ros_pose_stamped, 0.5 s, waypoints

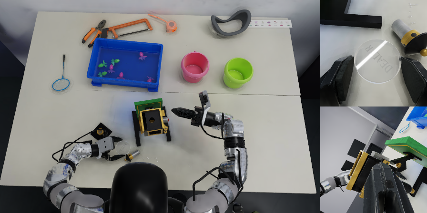R 330 -84 216, 23 97 1, 51 -11 -86, 0. L 242 117 10, 21 -82 -53, -97 -25 0, 57. Camera 24 -32 1079, 35 0 -94, 2 -100 1
right_pose: {position: {x: 0.3301, y: -0.0844, z: 0.2162}, orientation: {x: -0.695, y: -0.109, z: -0.270, w: 0.658}}
right_gripper: {position: 0.0000}
left_pose: {position: {x: 0.2417, y: 0.1171, z: 0.0096}, orientation: {x: 0.690, y: -0.536, z: 0.384, w: 0.300}}
left_gripper: {position: 0.0566}

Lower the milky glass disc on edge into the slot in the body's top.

right_pose: {position: {x: 0.3078, y: -0.0928, z: 0.2141}, orientation: {x: -0.690, y: -0.209, z: -0.315, w: 0.617}}
right_gripper: {position: 0.0320}
left_pose: {position: {x: 0.2517, y: 0.1104, z: 0.0601}, orientation: {x: 0.671, y: -0.536, z: 0.397, w: 0.325}}
left_gripper: {position: 0.0158}
